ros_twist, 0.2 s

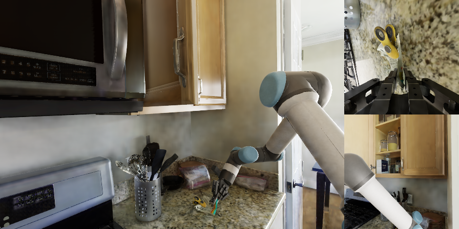R 611 -119 34, 14 70 -70, -15 -69 -71, 11. Camera 178 614 497, 69 -72 -4, -72 -69 -3

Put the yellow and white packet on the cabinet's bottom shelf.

twist: {linear: {x: 0.000, y: -0.001, z: 0.061}, angular: {x: 0.00, y: 0.00, z: 0.00}}
gripper: {position: 0.000}
